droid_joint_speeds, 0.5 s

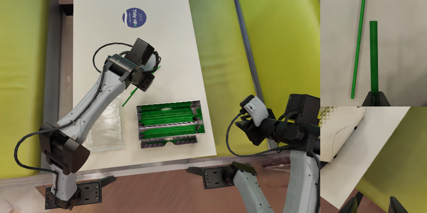R joints -22 56 65 -82 -25 -54, 186 -311 211, 40 30 -87, 58 -81 -1, 26. L joints -37 125 118 -62 0 4, 404 0 134, 28 -22 -93, -66 -75 -2, 3. Camera 89 4 833, 27 -8 -96, -11 -99 5

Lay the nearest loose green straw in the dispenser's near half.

[0.00, 0.00, 0.00, 0.00, 0.00, 0.00, 0.73, -0.37, -0.05, 0.30, -0.29, 0.26, 0.49, 1.00]
